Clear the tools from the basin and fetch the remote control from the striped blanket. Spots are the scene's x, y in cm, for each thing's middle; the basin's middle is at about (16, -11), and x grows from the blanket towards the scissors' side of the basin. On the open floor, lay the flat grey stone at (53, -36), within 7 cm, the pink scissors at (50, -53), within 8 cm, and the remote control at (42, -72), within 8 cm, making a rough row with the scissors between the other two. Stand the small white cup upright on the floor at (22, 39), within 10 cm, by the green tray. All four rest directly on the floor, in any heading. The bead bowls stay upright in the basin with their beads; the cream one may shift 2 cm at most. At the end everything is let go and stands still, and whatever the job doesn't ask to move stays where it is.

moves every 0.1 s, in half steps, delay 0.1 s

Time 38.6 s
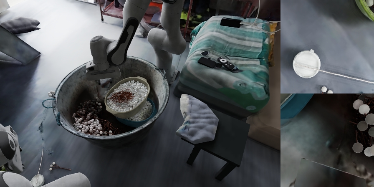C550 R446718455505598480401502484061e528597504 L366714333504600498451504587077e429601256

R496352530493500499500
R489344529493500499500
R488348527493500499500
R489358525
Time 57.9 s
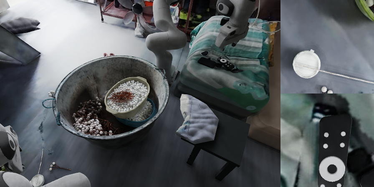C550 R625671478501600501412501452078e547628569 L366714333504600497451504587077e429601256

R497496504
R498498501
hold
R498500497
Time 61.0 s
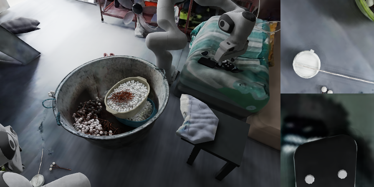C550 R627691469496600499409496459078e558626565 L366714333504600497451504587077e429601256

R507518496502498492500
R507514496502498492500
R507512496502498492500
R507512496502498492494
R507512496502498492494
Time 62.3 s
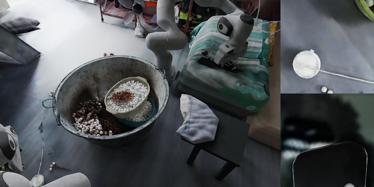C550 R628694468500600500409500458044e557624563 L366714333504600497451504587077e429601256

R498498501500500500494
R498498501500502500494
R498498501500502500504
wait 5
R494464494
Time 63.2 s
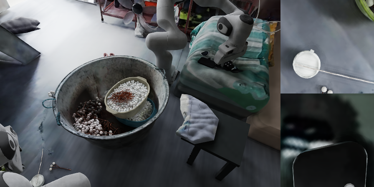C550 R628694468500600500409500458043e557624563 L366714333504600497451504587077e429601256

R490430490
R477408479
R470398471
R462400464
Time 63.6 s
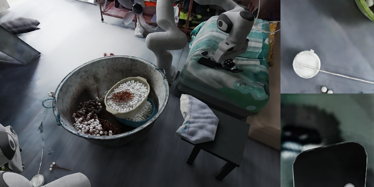C550 R625685465502600501409502459043e555622563 L366714333504600497451504587077e429601256

R456402458
R467428470498496505500
R482454480498494505500
R492476490498494505500
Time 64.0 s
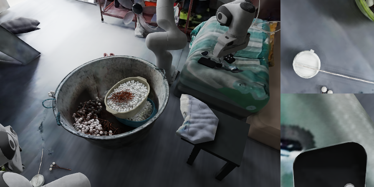C550 R620675461503600501408503460043e554621562 L366714333504600497451504587077e429601256

R497484495499494507500
R495486496499496507500
R497486495499496507500
R499488494
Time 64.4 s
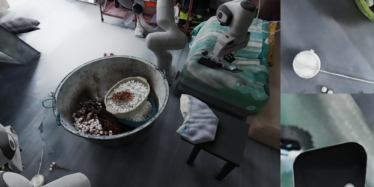C550 R620674461502600501409502459043e554621561 L366714333504600497451504587077e429601256

R500492496
hold
hold
hold
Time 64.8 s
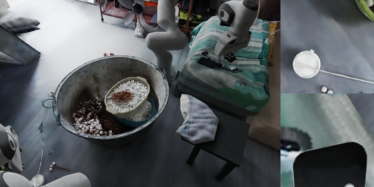C550 R620672460500600501409500458043e556621561 L366714333504600497451504587077e429601256

hold
hold
hold
hold
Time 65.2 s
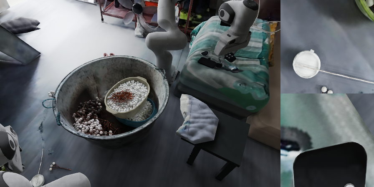C550 R620672460499600500409499458043e557621561 L366714333504600497451504587077e429601256

hold
R475502480499508498500
R454500459499518498500
R451500456501520497500
R441500448501524497500
R437500444501526497500
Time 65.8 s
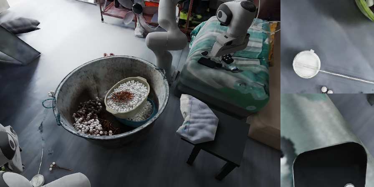C550 R614672455499600500407499464043e559621561 L366714333504600497451504587077e429601256

R432498439499528498500
R428500437499530498500
R429500434499530498500
R432502435498530497500
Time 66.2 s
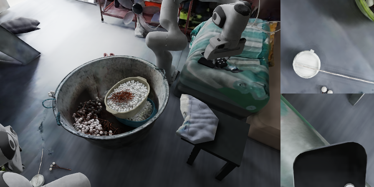C550 R604671447498600501403498476043e563621559 L366714333504600497451504587077e429601256

R430502436500532496500
R428504437500532496500
R428506440500532496500
R425506443500532496500
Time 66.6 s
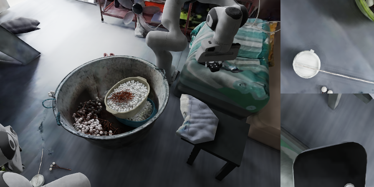C550 R592671438498600500400498490043e567620555 L366714333504600497451504587077e429601256

R421508448500532496500
R420508451500532496500
R417510457500532496500
R413510463499534498500
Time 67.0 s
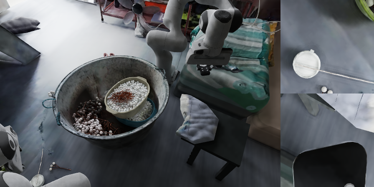C550 R579670432499600501400499505043e570618551 L366714333504600497451504587077e429601256

R413512466499534498500
R411512472499534498500
R409512477498534497500
R409514480498534497500
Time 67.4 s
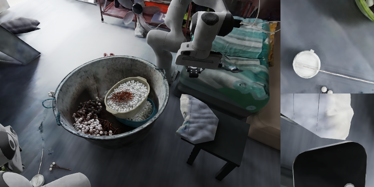C550 R565671428499600501402499520043e573617548 L366714333504600497451504587077e429601256

R407514485498534497500
R406516488499534498500
R407516490499532498500
R407516492499532498500
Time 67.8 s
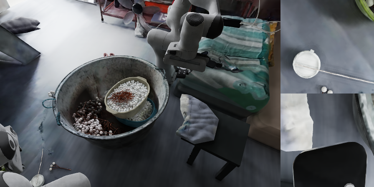C550 R549671428499600501407499537043e576616544 L366714333504600497451504587077e429601256

R407516497499532498500
R408516499496532497500
R406518504496532497500
R406518509497532499500
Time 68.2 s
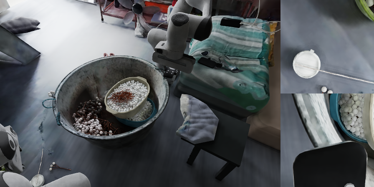C550 R537672429500600501412499548043e578615541 L366714333504600498451504587077e429601256

R408518512499532498500
R409518516499532498500
R409520521499532498500
R410520523497532499500
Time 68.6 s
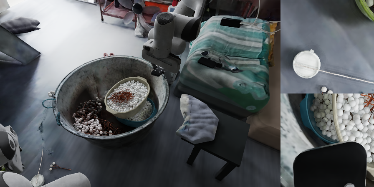C550 R521673433500600501421499562043e580614538 L366714333504600498451504587077e429601256

R413522528497532499500
R413522532497532499500
R415522536499532498500
R418522541499532498500
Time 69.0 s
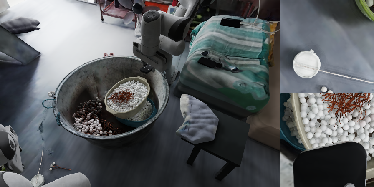C550 R510674439500600501430500571043e581614535 L366714333504600498451504587077e429601256

R420522545498532501500
R422522545498532501500
R424522549498532501500
R425522555498532501500
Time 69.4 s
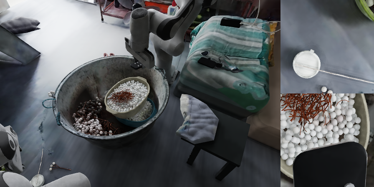C550 R497675448500600501442499582043e583613531 L366714333504600498451504587077e429601256

R426522557497532499500
R430524559497532499500
R431524561498532501500
R434524562498530501500
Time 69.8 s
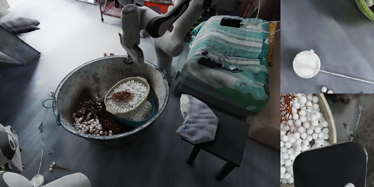C550 R488676457500600500453500588043e584613528 L366714333504600498451504587077e429601256

R435526564500530500500
R437528567500530500500
R439528568500530500500
R442532569498530501500
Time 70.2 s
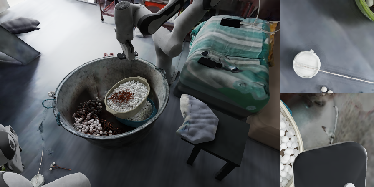C550 R479677469500600501466499594043e585612524 L366714333504600498451504587077e429601256

R444534572497530499500
R447538573497530499500
R452542575500530500500
R456544577500530500500
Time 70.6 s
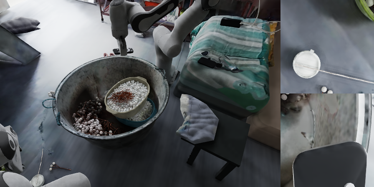C550 R472680481500600500479500598043e585611520 L366714333504600498451504587077e429601256

R459546575500530500500
R463550578500530500500
R466552578500532500500
R470554578500532500500
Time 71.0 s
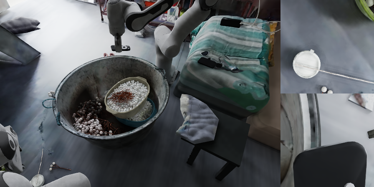C550 R467684496500600500494500600043e583609516 L366714333504600498451504587077e429601256

R475558578500530500500
R480560580500530500500
R482562579500530500500
R486564578500530500500
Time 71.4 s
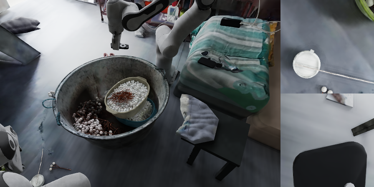C550 R465690509501600500508500600043e580607512 L366714333504600498451504587077e429601256

R491566578500530500500
R494566576499530498500
R499568576499528498500
R502570577500528500500
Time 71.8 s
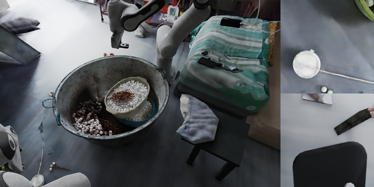C550 R465697520501600499519500598043e577605510 L366714333504600498451504587077e429601256

R503570576500528500500
R505572575502528499500
R510574575502526499500
R511574574502526499500
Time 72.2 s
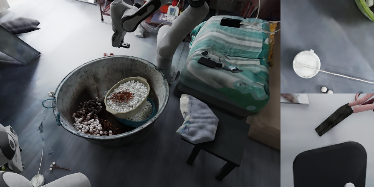C550 R466704532501600499531501595043e572602509 L366714333504600498451504587077e429601256

R513576573501526497500
R514576575499526498500
R514576575501526497500
R515578576501524497500
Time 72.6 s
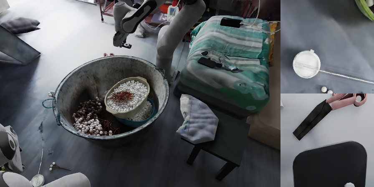C550 R469712543501600499542501591043e564600509 L366714333504600498451504587077e429601256

R516578578501524497500
R517576580501522497500
R515574585503522496500
R515574588503522496500
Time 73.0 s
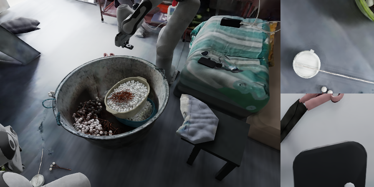C550 R473721553500600498553502585043e555598512 L366714333504600498451504587077e429601256

R514574586503522496500
R514576586503522496500
R515578588503524496500
R515580588503524496500
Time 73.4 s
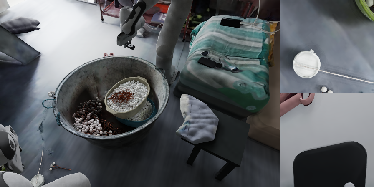C550 R476729564499600497562503579043e542597516 L366714333504600498451504587077e429601256

R513586582503518494500
R513594577505514493500
R513598573507510492500
R514604563509506491500
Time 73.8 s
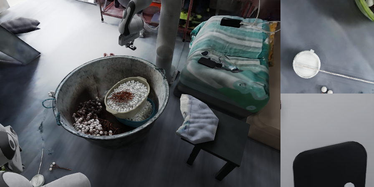C550 R479738574497600495569505572043e526599520 L366714333504600498451504587077e429601256

R516602553509502491500
R517596543506502490500
R515584535505502493500
R511570528505502493500
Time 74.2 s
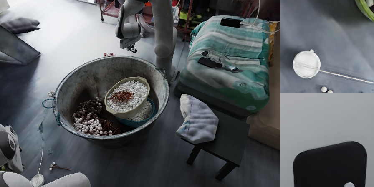C550 R481751581499600496571503571043e509605526 L366714333504600498451504587077e429601256

R508560523506500494500
R505546518504500495500
R505542513504502495500
R506540510505502497500
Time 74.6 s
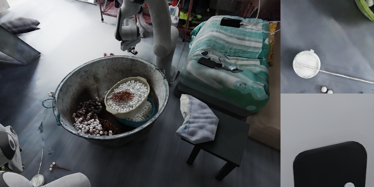C550 R481756582500600496570503571043e503609530 L366714333504600498451504587077e429601256

R505540509505502497500
R507536508504502495500
R508536507504502495500
R507538508504502495500
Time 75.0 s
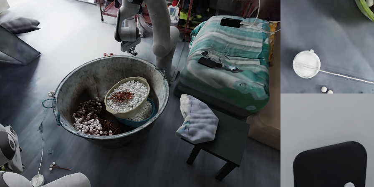C550 R481758583500600496570503571043e502611532 L366714333504600498451504587077e429601256

R508538507505502497500
R508534507504502495500
R508530507504502495500
R508524507504502495500
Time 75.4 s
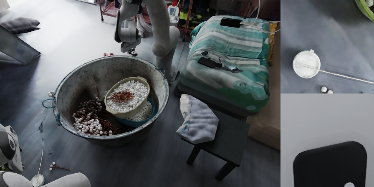C550 R481760583500600496570503571043e501612534 L366714333504600498451504587077e429601256

R507522505505502497500
R507520505505502497522
R509520504504502495522
R508520502504502495515
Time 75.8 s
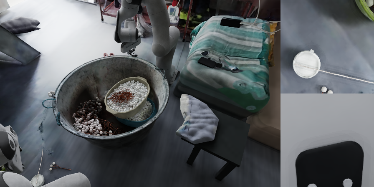C550 R481761583500600497570502571065e500613534 L366714333504600498451504587077e429601256

R505516502
R500510500
hold
R496498500
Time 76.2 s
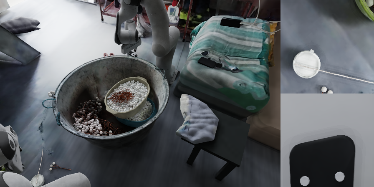C550 R482764584502600499571500571064e498615535 L366714333504600498451504587077e429601256

R497496499
R499494498
R501496497
R502496499
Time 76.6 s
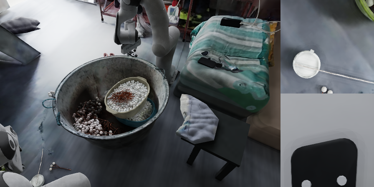C550 R481764584502600499571499571064e498615535 L366714333504600498451504587077e429601256

R502496499
R503496501
R502496499
R502496499
R501496497
R501496497
R501496497
R501496497
R501496497
R501496497
R501498497
hold
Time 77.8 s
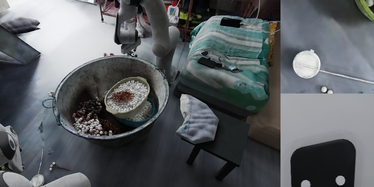C550 R481763584502600499571499571064e498615535 L366714333504600498451504587077e429601256

hold
R501468497
R501434497
R501396493
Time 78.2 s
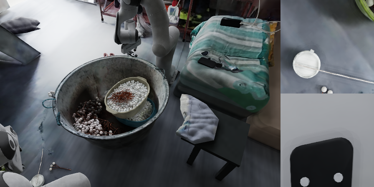C550 R482762584502600500571499571064e499613533 L366714333504600498451504587077e429601256

R501370486
R505354476496502505500
R510348469494502506500
R513356465494502506500
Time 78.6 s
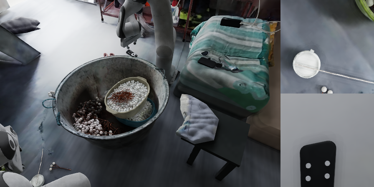C550 R482742585505600501570496571064e516603523 L366714333504600498451504587077e429601256

R514364467495504507500e743464472
R511384475496504509500
R510402485499504510500
R510436497501502506500
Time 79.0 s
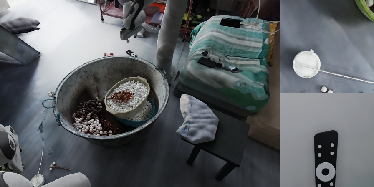C550 R483725580503600498570500571064e542598519 L366714333504600498451504587077e429601256

R508462502
R507482505
R508492507
R509494511
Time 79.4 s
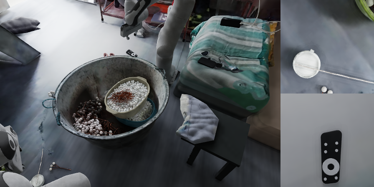C550 R483721579500600497570502571064e552598518 L366714333504600498451504587077e429601256

R510494513
R508494514
R504496511
R502496508
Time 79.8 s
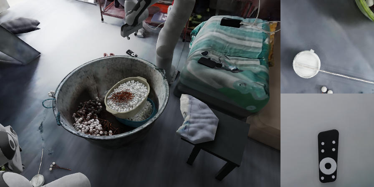C550 R484721580501600498571501571064e552598517 L366714333504600498451504587077e429601256

R498496505
R497498504
hold
hold
